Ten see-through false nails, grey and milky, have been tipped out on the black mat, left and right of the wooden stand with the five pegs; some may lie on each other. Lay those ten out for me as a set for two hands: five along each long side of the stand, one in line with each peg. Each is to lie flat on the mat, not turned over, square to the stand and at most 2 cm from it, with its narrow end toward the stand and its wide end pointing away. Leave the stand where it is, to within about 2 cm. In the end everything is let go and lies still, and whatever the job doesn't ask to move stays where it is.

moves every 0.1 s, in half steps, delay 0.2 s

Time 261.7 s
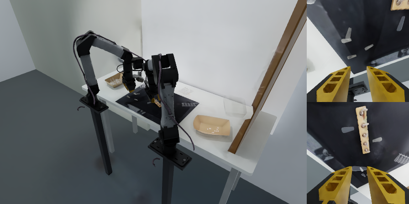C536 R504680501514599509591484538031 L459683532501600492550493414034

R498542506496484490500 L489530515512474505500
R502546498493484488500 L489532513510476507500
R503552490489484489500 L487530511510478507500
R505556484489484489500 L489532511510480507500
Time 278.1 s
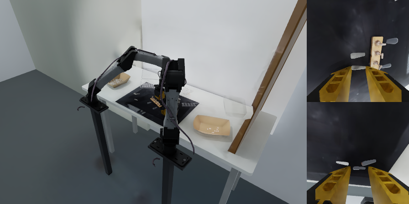C536 R522693479499600499587501451037 L511694524486596476417475449029

R495516482494498500500 L502494494
R495516482494498500500 L502492494
R495516482494498500500 L502492494
R495516482494496500500 L502494494
R495516482494496500500 L502492494
R495514484494498500500 L502494494
R495512486 L502492494
R495512488 L502492494
R495512488 L502492494
R495512488 L502494494
R495510488 L502492494
R495510488 L502494494
R495510488 L502494494
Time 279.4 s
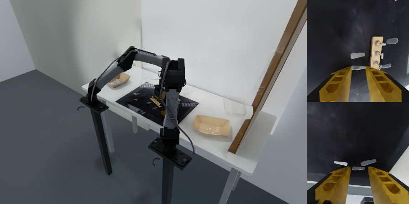C536 R522694478499600498587500451037 L511694524486596476417476449029

R495510488 L502494494
R495510488 L502492494
R496510490 L502492496
R498506494 L502494496
R498506494 L502492494
R498506494 L502494494
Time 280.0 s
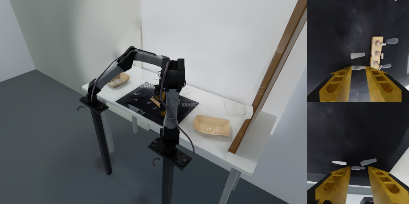C536 R522695477499600497587500451037 L511694524487596476417476449029

R498506494 L502492496
R498506494498498500487 L502494494498500498514
R498506494498498500487 L502494494498500498506
R500506494498498498494 L502494496
R502506494 L502496498
R502506494 L500494498
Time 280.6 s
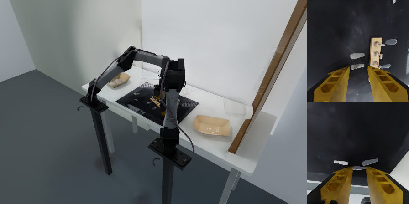C536 R521695478497600497587501452028 L511694524487596475417476449037

R502506494 L500494498
R502506494498498498506 L500494498
R502506494 L508476502500500496500
R502506494 L516458505502500492500
R502506494 L520440507504486492500
R502506494 L516428505508472496500
R502480506504498498500 L493420516508460500500
